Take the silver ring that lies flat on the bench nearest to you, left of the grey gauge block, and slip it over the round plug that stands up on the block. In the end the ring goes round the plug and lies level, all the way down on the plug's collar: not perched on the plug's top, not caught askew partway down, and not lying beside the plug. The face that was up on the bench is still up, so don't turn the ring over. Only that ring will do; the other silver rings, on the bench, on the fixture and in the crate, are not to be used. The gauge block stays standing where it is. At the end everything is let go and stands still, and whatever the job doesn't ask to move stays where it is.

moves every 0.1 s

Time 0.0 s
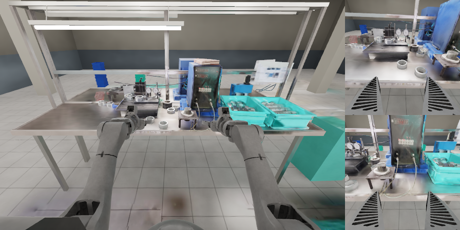C528 R562613440502541591600499499119e549595282 L449612442503542591600497498118e436594285 E500527

B505500496 E502502
B510500493
B515500491
B519500489
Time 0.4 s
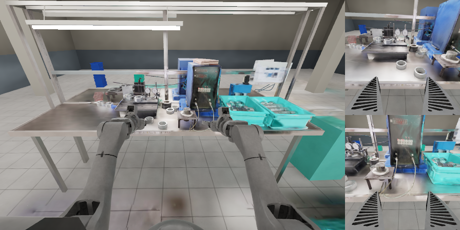C527 R563612441501541591600499499119e551593284 L450611443503542591600497499118e437593286 E500527

B521500489
B521500489
B522500489
B522500489
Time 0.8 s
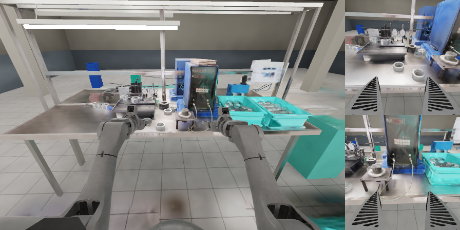C527 R565613443501541591600499499119e553594285 L452612445503542591600497499118e440594287 E500527

B522499488
B522499488
B522499488
B522499489
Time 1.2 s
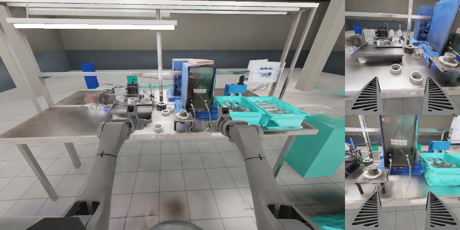C527 R564611442502541591600499499119e551593285 L451610445503542591600497498118e438592288 E500527

B522499489
B522499489
B522499488
B522499488
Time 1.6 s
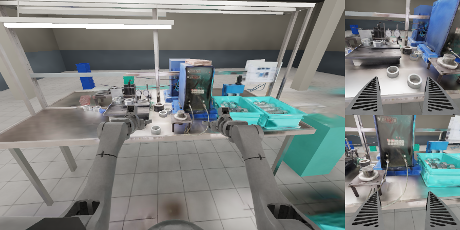C527 R564612440501541591600499499119e552593283 L451611442502542591600497499118e439593285 E500527

B522499488
B522499488
B522499489
B522499489
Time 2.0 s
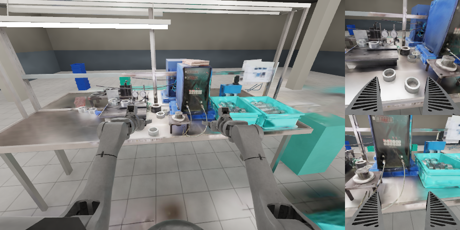C527 R564612442501541591600499500119e553594284 L451612443502542591600497499118e440593286 E500527

B522499489
B522499488
B522499488
B522499488
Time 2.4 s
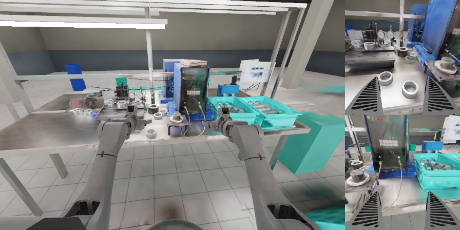C527 R565612443501541591600499499119e554593286 L452611445502542591600497499118e440593287 E500527

B522498488
B522498489
B522498489
B522499489
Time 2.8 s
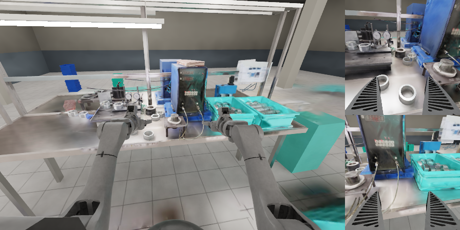C527 R567615439502541591600499498119e554596281 L454614442504542591600497498118e440596284 E500527

B522499488
B522499488
B522499488
B522499488
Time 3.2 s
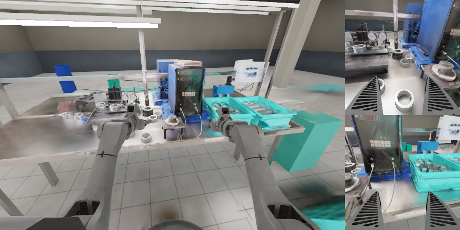C527 R565611443501541591600499499119e553592285 L452610444502542591600497499118e440592287 E500527

B522499489
B522499489
B522499489
B522499488
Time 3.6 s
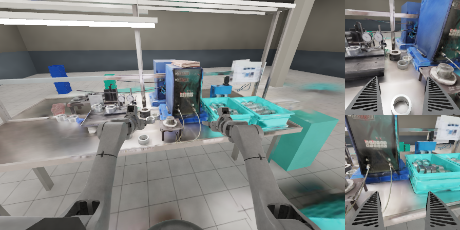C528 R564616441501541591600499499119e553598284 L451616443502542591600497499118e439597285 E500527

B517499492
B512499495
B507499498
hold
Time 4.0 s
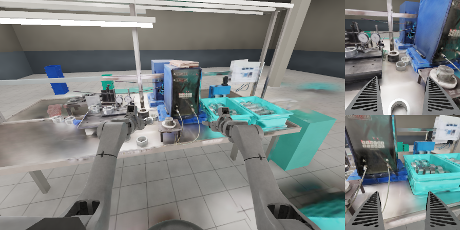C527 R563611441502541591600499498119e550592284 L450610444503542591600497498118e437592286 E500527

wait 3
L499507497499500500500
L499515495498500500500
L497535489495500501500
L496550485493500502500
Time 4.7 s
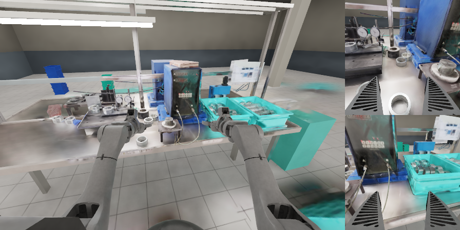C527 R563611441502541591600499498119e550592284 L450618442503546589600497498118e436593285 E500527

L496552484493499502500
L496549485493499502500
L497535489494500501500
L498522492496500501500
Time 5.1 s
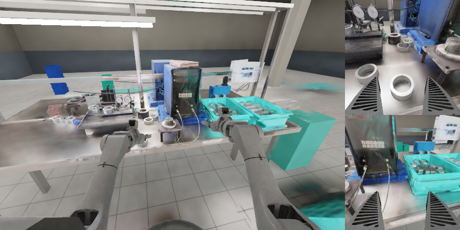C527 R563611441502541591600499498119e550592284 L448634437502553585600499499118e436594282 E500527

L498510496
L499506497
L499503498
L499502499
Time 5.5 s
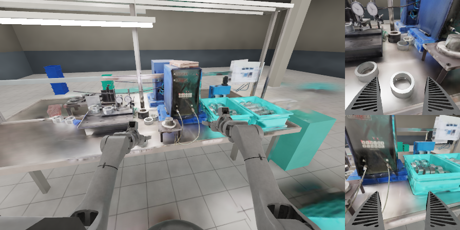C527 R563611441502541591600499498119e550592284 L448636436501554584600499499118e436594282 E500527

L499502499
L499502499
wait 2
L499505503
L500509507
L500515514
L500519518
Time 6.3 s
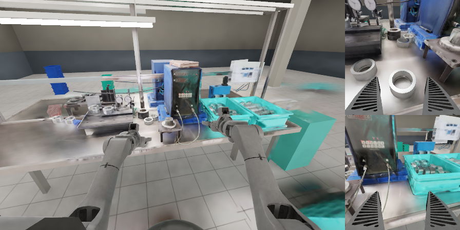C527 R563611441502541591600499498119e550592284 L448642439501555584600499499118e436593285 E500527

L499517517
L499513515
L499508510501500500460
L499504507501500500460
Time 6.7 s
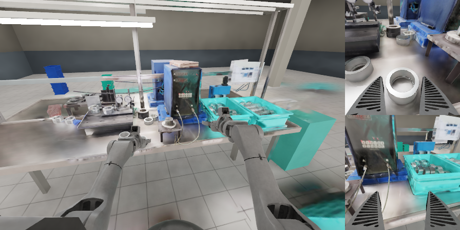C527 R563611441502541591600499498119e550592284 L448648444501555584600499499093e436591289 E500527

L499500504500500500471
L499499502500500500484
L500499501500500500484
L500499500500500500484
hold
L500495500
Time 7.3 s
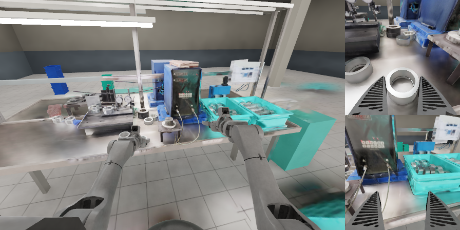C527 R563611441502541591600499498119e550592284 L448648444501555584600500499086e436590289 E500527

L500491500
L501475501
L502461502
L504448503
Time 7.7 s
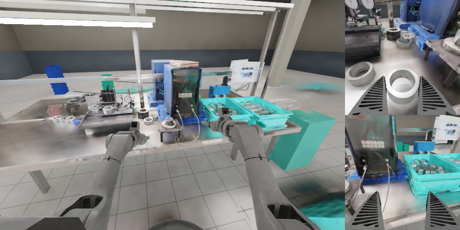C527 R563611441502541591600499498119e550592284 L448639444501556583600500499086e436590290 E500527

L506441504
L508446505
L508455506
L506470504
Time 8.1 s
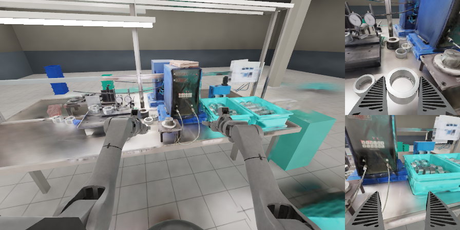C527 R563611441502541591600499498119e550592284 L451623444502556583600499499086e437588293 E500527

L503479504
L502488503
L501492502
L500494502
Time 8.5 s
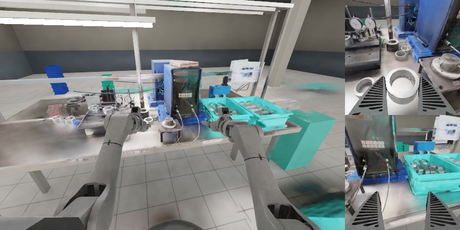C527 R563611441502541591600499498119e550592284 L452620445502555583600499499086e438587295 E500527

L500495502
L500495502
L500495502
L500495502
L500496501
L500497501
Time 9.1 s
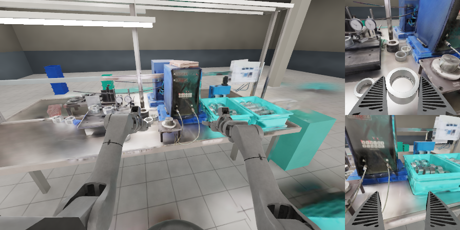C527 R563611441502541591600499498119e550592284 L452619445501555583600500499086e438587295 E500527

L500498500
hold
hold
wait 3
L501497500
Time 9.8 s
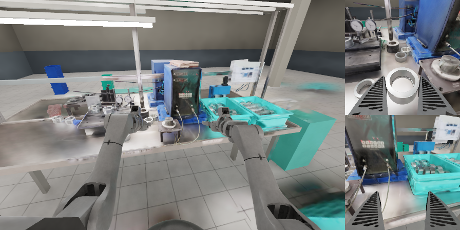C527 R563611441502541591600499498119e550592284 L452619445501555584600500499086e438587295 E500527

L502495501
L509485505500502500490
L515476508500504500490
L528469515500505500490
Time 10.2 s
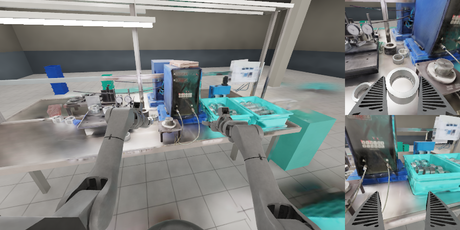C527 R563611441502541591600499498119e550592284 L456613447504555583600500496086e439584299 E500527

L537467520501506500490
L550471526501507499490
L555478529500507499490
L558486531501508499490
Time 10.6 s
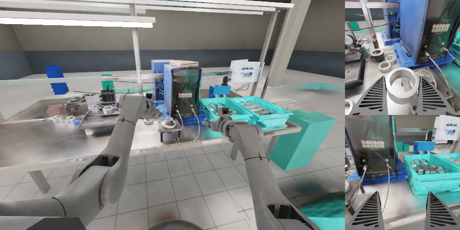C527 R563611441502541591600499498119e550592284 L475605456511556582599500486086e444574309 E500527

L555493530501507499490
L545504524501506499490
L539507519501506499490
L524511513501504499490
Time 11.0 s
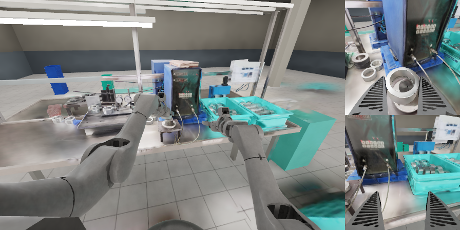C527 R563611441502541591600499498119e550592284 L491608464517555582598501479086e448565316 E500527

L517512508500503499490
L510508504
L507503502
L504499502
